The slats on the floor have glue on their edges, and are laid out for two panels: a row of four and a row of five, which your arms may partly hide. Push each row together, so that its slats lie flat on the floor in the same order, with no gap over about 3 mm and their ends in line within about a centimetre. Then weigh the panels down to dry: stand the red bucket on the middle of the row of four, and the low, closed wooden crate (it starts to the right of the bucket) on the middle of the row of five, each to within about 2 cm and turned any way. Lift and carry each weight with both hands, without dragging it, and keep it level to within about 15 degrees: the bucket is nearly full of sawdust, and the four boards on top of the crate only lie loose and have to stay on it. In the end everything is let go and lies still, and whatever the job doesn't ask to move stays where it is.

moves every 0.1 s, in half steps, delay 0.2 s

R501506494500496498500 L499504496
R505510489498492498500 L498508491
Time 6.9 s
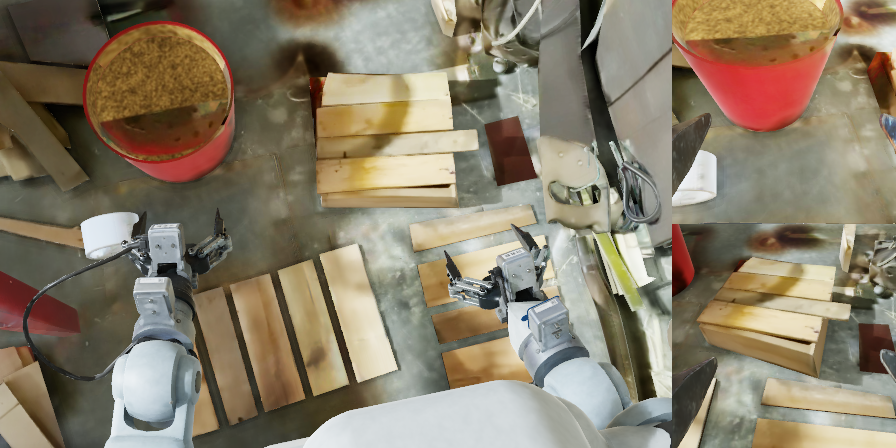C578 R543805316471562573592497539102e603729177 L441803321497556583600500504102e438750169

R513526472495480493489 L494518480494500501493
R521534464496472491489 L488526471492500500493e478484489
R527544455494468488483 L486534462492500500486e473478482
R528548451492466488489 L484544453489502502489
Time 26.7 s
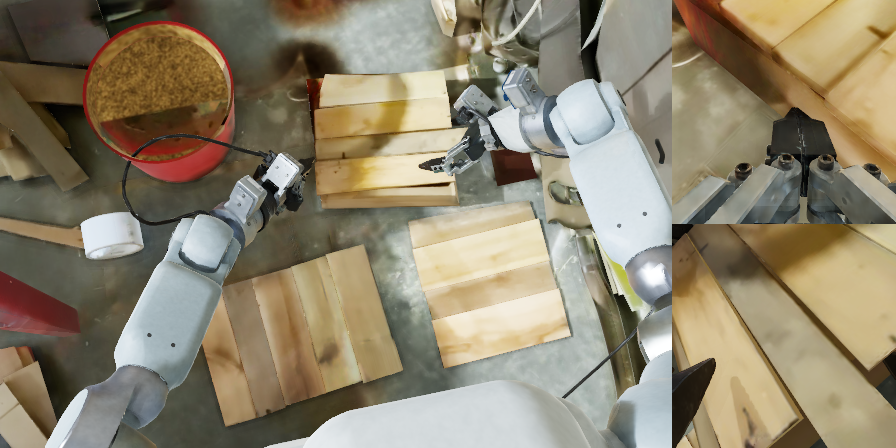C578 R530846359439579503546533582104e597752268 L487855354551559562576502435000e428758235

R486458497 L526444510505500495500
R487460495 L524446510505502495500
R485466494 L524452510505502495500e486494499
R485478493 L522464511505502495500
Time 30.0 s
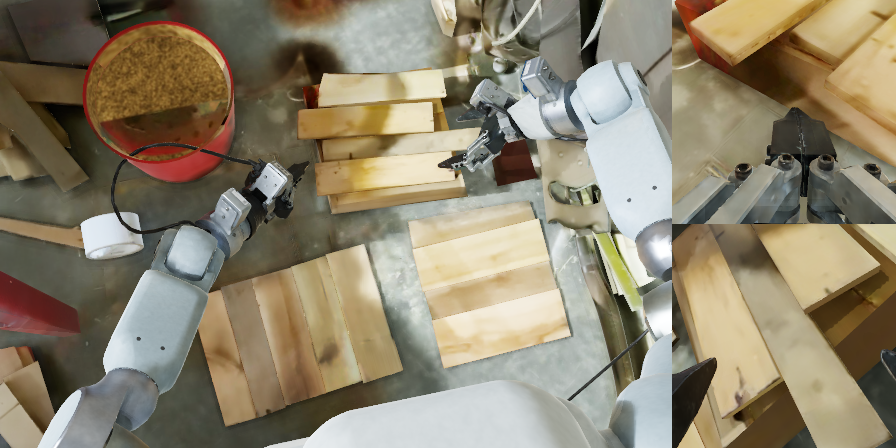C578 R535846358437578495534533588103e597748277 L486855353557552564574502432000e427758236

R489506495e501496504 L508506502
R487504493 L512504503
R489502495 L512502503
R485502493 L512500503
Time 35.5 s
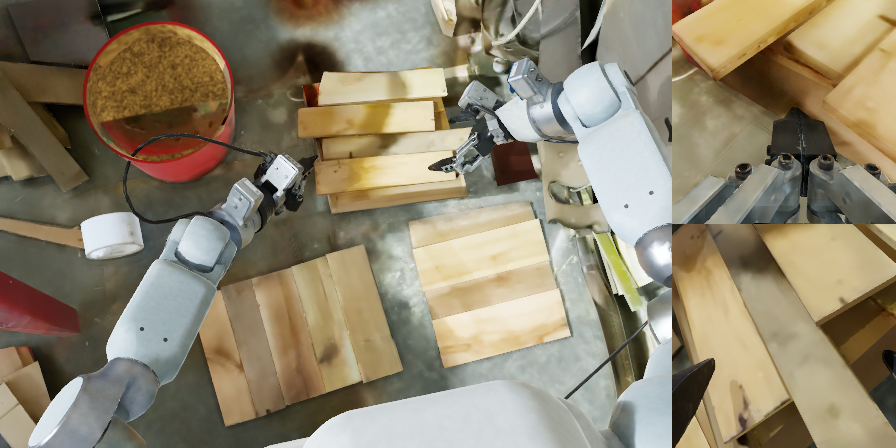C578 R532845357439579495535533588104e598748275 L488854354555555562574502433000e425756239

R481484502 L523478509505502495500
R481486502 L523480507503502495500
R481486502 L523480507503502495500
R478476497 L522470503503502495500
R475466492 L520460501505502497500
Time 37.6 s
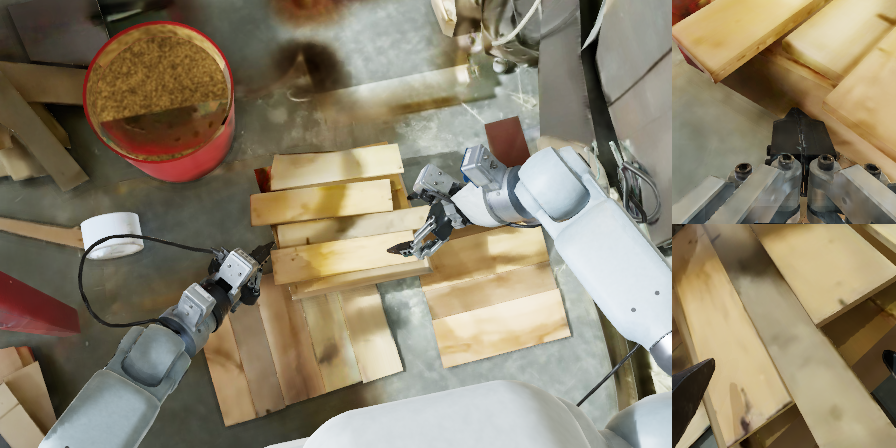C578 R512838320439579492531532589104e609752246 L469847313551555566578503437000e402744203

R447484424499494506500 L490478444505500495500
R447484424499494506500 L489480442505500495500
R447484424499494506500 L489480442
R447486424501494506500 L488480444503500497500
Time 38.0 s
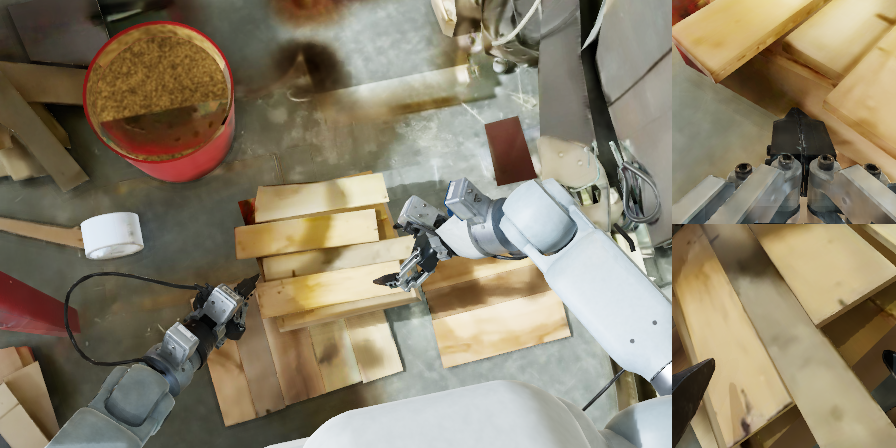C578 R507838307439579491530533590104e609752239 L464847300551555566578503438000e397738196

R446484424501494506500 L488480444
R447484424499494506500e501498476 L490480444503498495500
R447484424499494506500e503498478 L488482444503498495500
R448484421499492506500 L491482442503500495500
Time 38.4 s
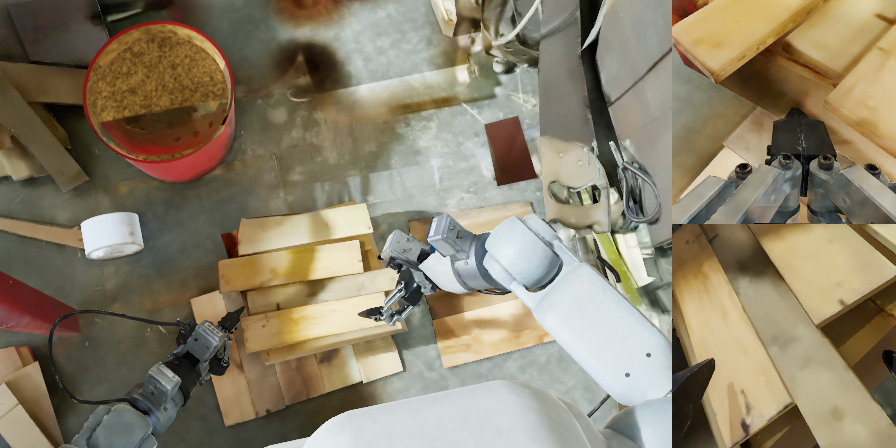C578 R500838295440579491529532590104e609752232 L457846287549555567579503439000e393731190

R452488423497492505500 L492486447505500495500
R452492432497494505500 L494490455
R460490452499496506500 L502492474
R466496461498496508500 L507502487e511506486
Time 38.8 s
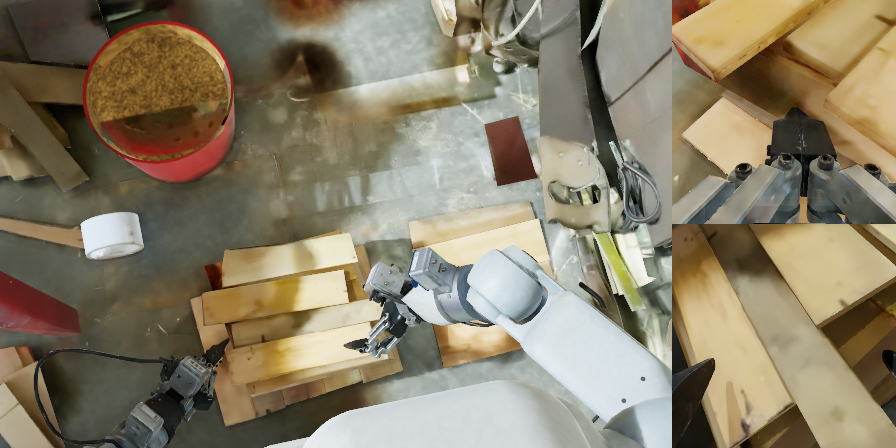C578 R495839284440580490527531591104e609752227 L452846275549554568580503440000e392727186

R470506471498496508500 L512508494e517516488
R473514473497496505500 L513514499
R476514478497496505500 L515510506
R477508484499496506500 L516504512
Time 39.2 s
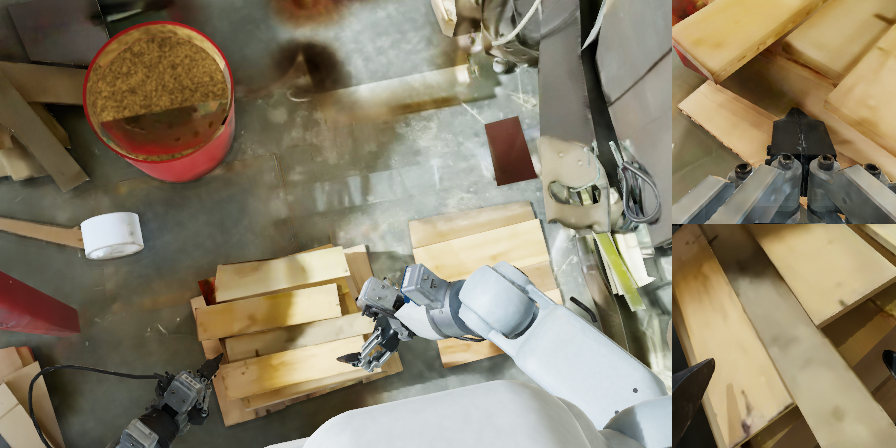C578 R493842281440579489526532591104e608753226 L451851271549555568580502440000e393728184

R483502486499498506500 L516500512
R485498486499498506500 L512498509
R489498487499498506500e506498512 L510498509
R490498490497498505500e507498514 L506500508
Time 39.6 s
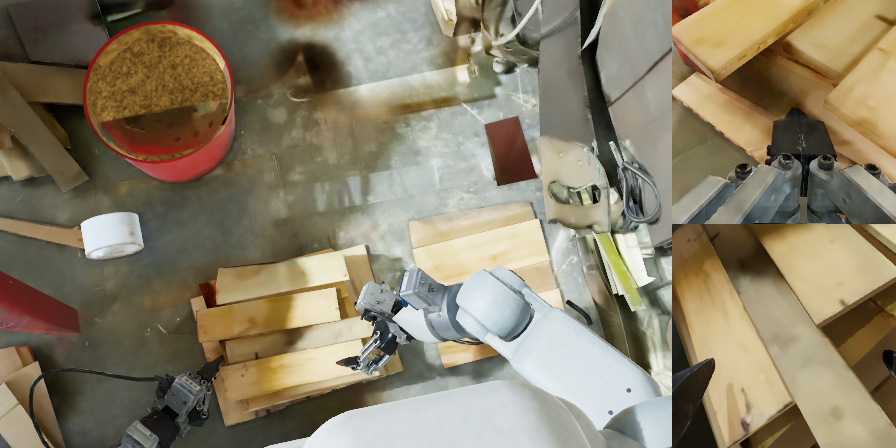C578 R493846280440579489526532591104e607753226 L451854271549554568580502440000e395731184

R494500490 L506500508e514512493
R495498493 L508496508e512508491
R495498493 L508494508
R495498495 L508494508
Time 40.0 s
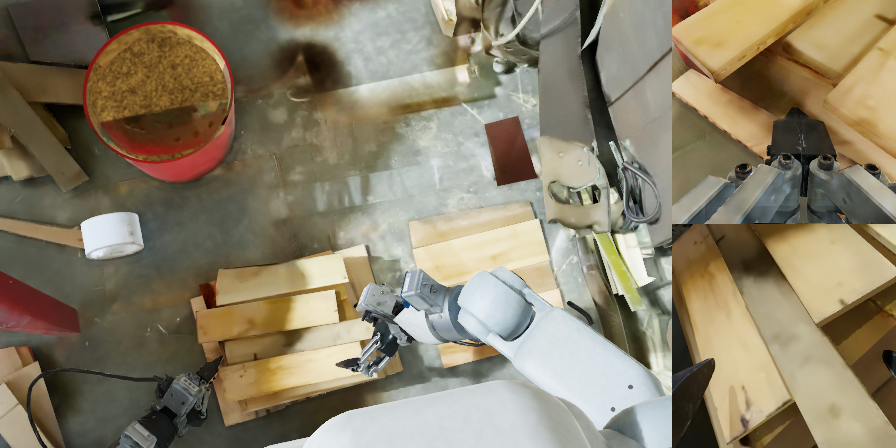C578 R493846280438578489525533591104e608753227 L450855271550554568580502440000e397732184

R495498493 L508494508
R494498492 L508494508
R493498494 L508494508
R495498495 L508494508
R495498493 L508494508
R494498492 L508494508
R493498494 L508494508
R495498493 L508494508
R495498493 L508494508
R493498494 L508494508
R503498497 L501492504
R514496501 L491492502
R528480502 L481486492
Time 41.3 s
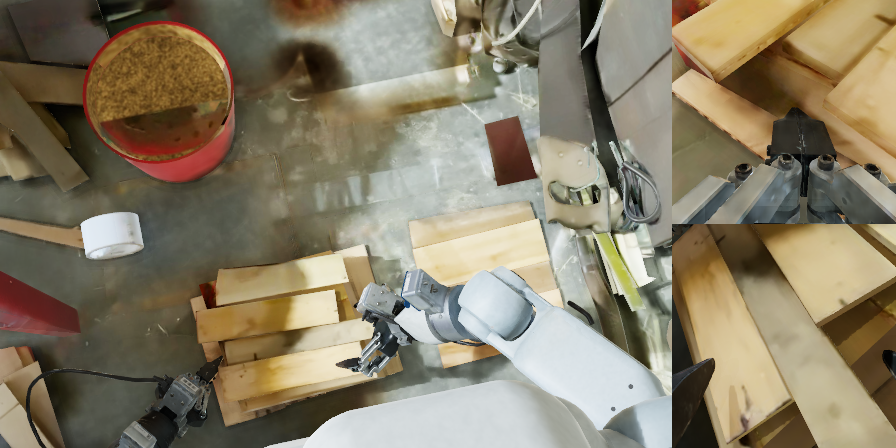C578 R493846280438578488525533591104e609752227 L450855271550553568580502440000e397732183

R541466507 L471484483
R554450525 L457472474497496503500
R558438536505502497500 L453456473497492503500
R526448557509508498492 L464450496499486504514e480448471
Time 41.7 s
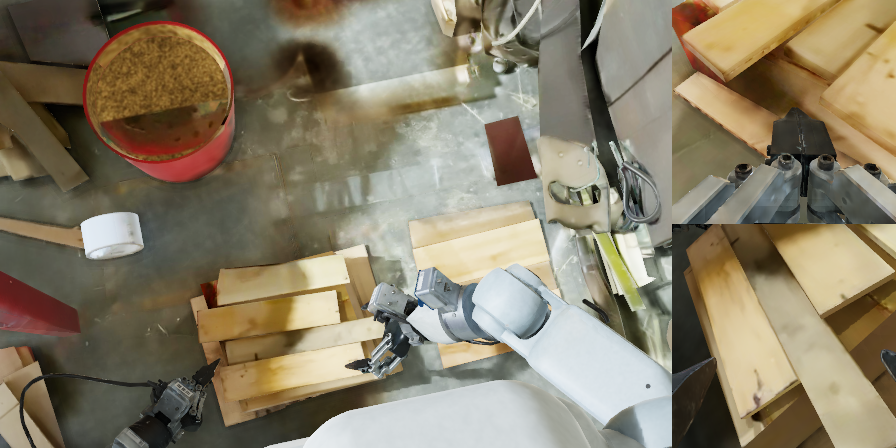C578 R499839279437577486523536590103e613749227 L447851268551552569580501440000e395729182

R497468569508510500492 L481450520498480502507e490462473
R479474575506512501494e487514530 L486448534498478502505
R491486555504508499500e498504528 L487466520500488502500
R493490550507506497493 L491468523500488502500
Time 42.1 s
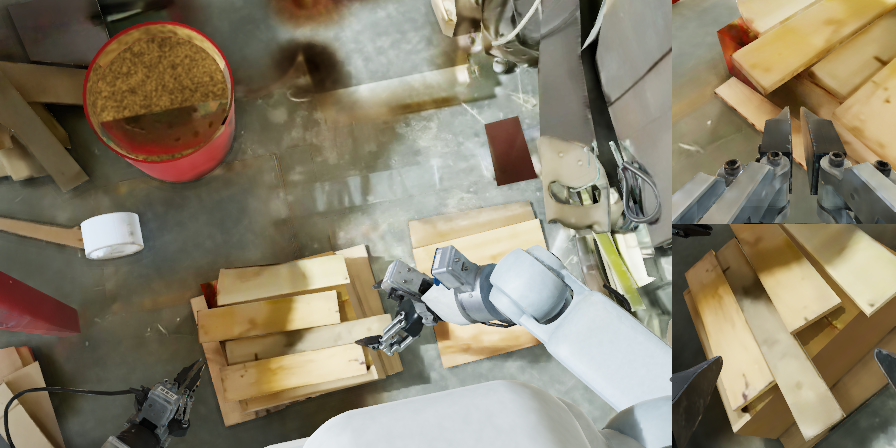C578 R499830291436576493529532590095e615748228 L443841270541554574587501451006e391720178

R486490560507510497493 L483462531497480503500
R477480575506512499495 L487448540497478503500
R490488553504508499500 L492466525500488502500
R491488555506508499494e493504529 L489470528500488502506
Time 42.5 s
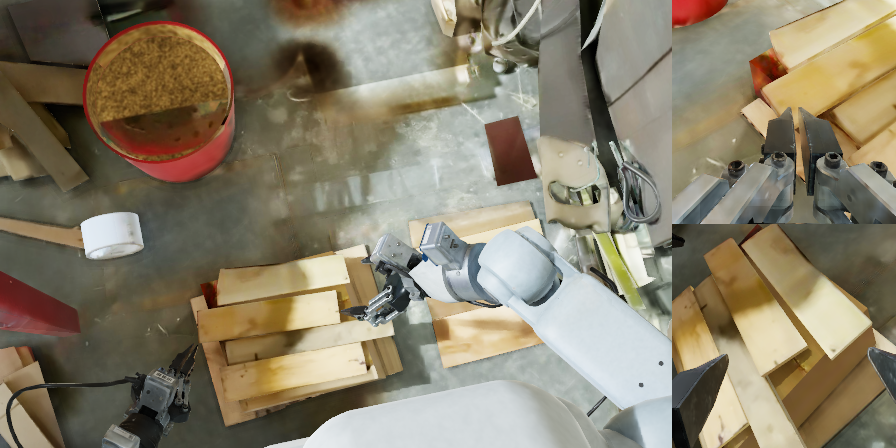C578 R494828300436577499534530589089e612750233 L441834276531556577592501462005e389716177

R487488565506510499494e488508536 L477468536497480503506
R481482576506510499495 L481456547500478502500
R491490549504508499500 L489472528500488502500
R490488551504508499493 L484476533500488502508
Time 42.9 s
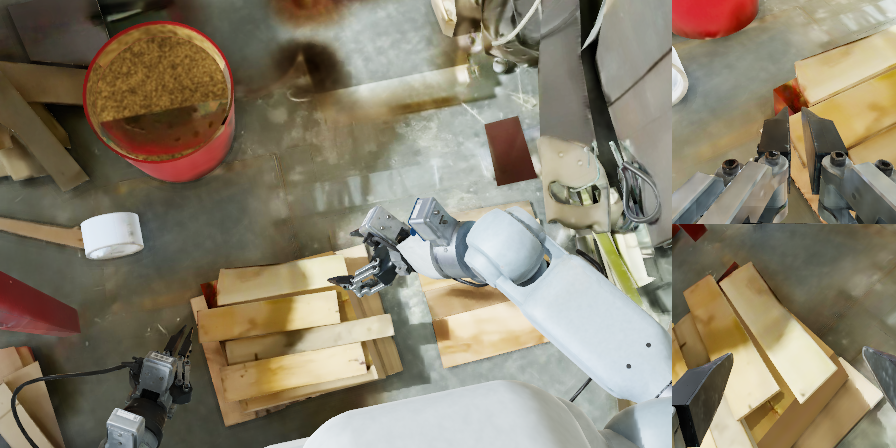C578 R490824311435576505539528588083e609753238 L440827283521556580596501473010e388714176

R485486564504510499493e508490565 L473476545498480500508
R482482578509510498495 L472464559500478498505
R495492550507506495500 L480474541500488500500
R491492547504506499493e500492545 L478478542502488500508
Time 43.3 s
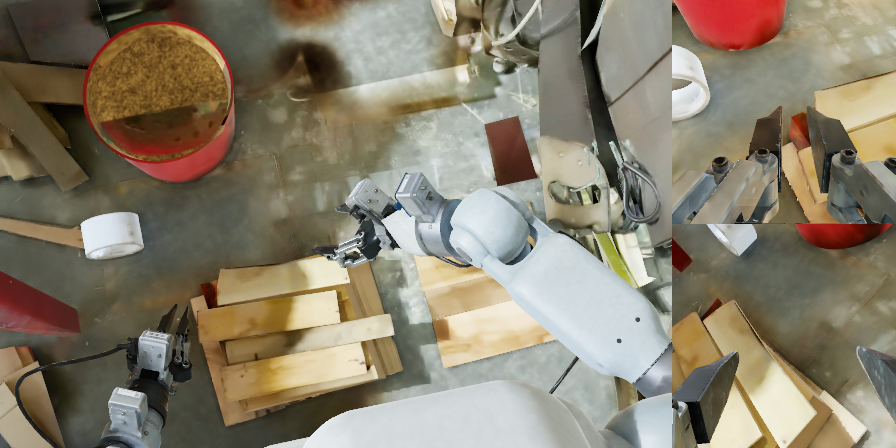C578 R486821322435575511544525586077e607753246 L437822290513557581599499485017e389715176

R486488560504508499494e494492552 L470482553500482500508
R484482578507512497500 L468474567500480500506
R490488551505508497500 L478480544502488500500
R489490547504506499493 L476482544502488500508
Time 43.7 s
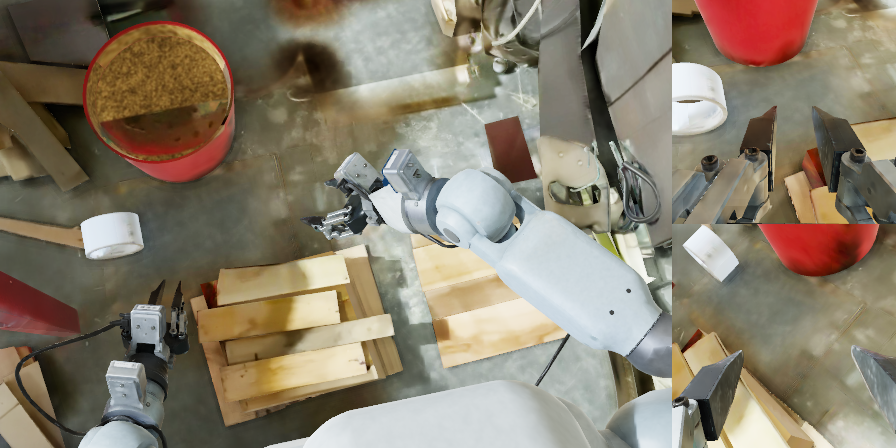C578 R482818333436575517549523584071e605753255 L434818300505558581600498496024e391719177

R486488562506510499493e484496544 L468486550498482500508
R479480575506512499495e478494550 L464474568500480500505
R491488549505506497500 L476480544502488500500
R488490551505508497493 L476482544502488500508e519530508
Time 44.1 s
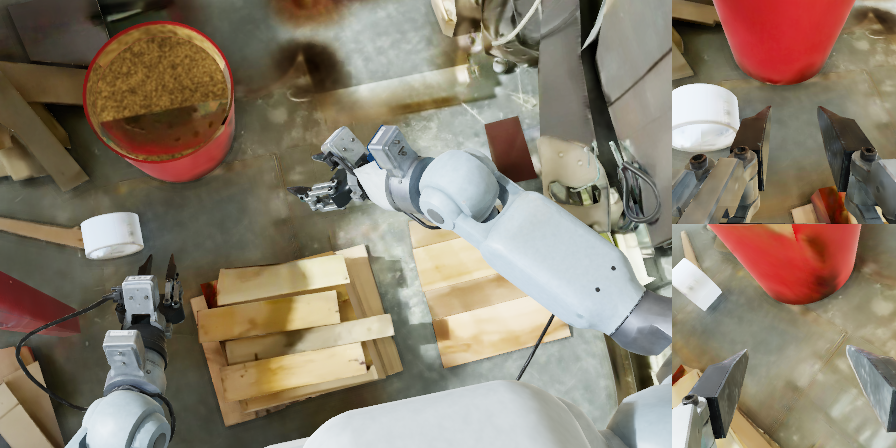C578 R477815343436574522554522582065e600753261 L430815309497558581600496506031e394725179

R484492562504510499493 L468486550500482500508e526542514
R475482574506512501495e474490551 L461478565502478498506
R493490556506510499500e497480549 L470486542500486500500
R490494551507506497493 L468488540500486502508
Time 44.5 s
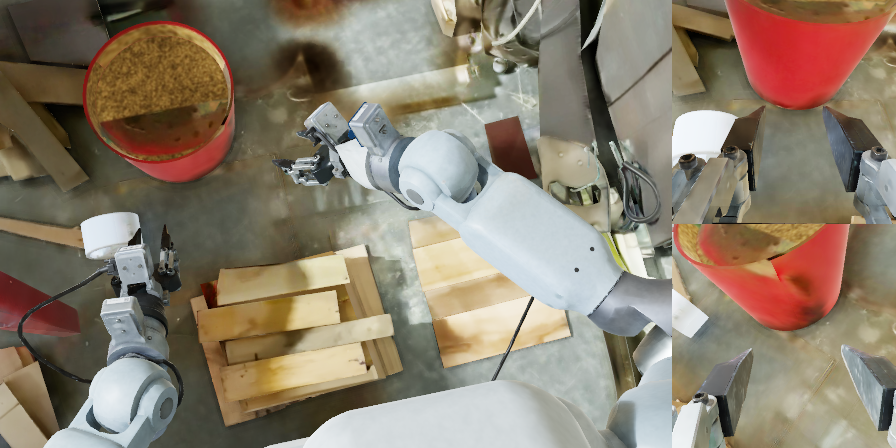C578 R472812353437572528558521578059e595753268 L427812319490558581598494517038e398732182

R482496560505510497493 L462490549498482500508
R471486573506512499495 L459484562500480498505
R487490550504508499500e484482542 L466488541500486502500
R490496553505510497500e485478546 L466492540500486502506
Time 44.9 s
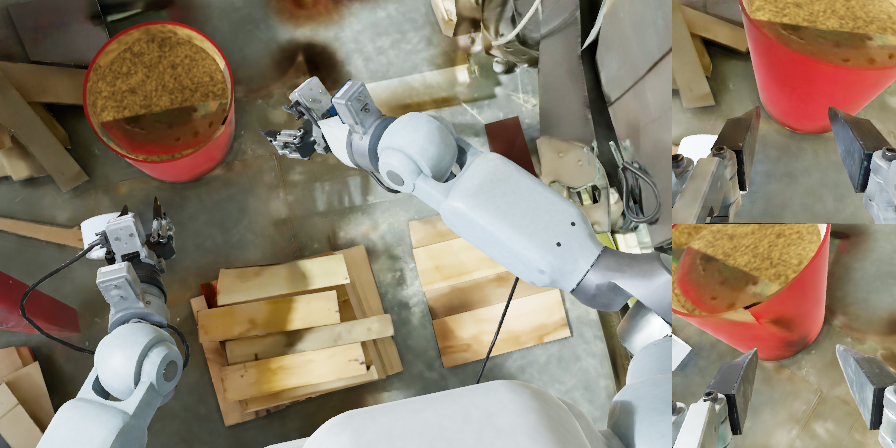C578 R466810362438571533562518576053e589752275 L423809328482558579596492527045e403740187

R479500563507510495500 L460496548498482500506
R464494568506512499500 L454490559500478498500
R483496547504508499500 L462492539500486500500
R485500548504508499500e477480538 L463498535498486502500
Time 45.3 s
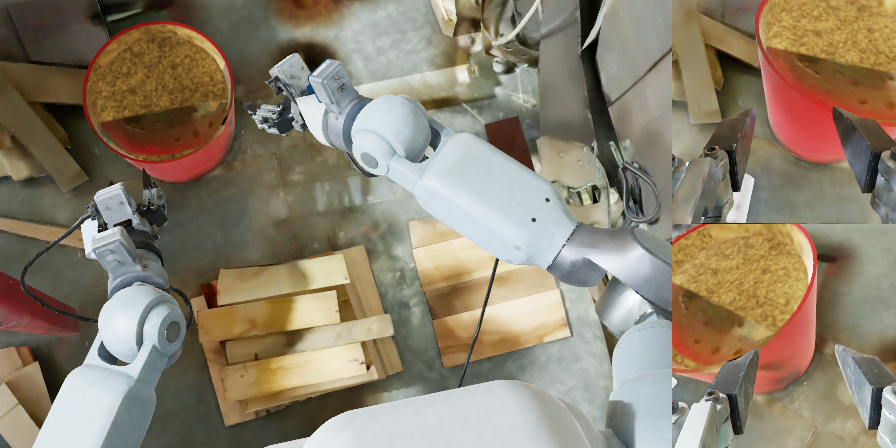C578 R459809372441570539567516573052e582750282 L418808337474559577592491538050e407747194

R476502562506512499500e463476545 L455502545498480500500
R465498566507512497500 L452496557500480498500
R480500543502508498500 L459498534498486502500
R487502538502508498500 L464500525498488502500
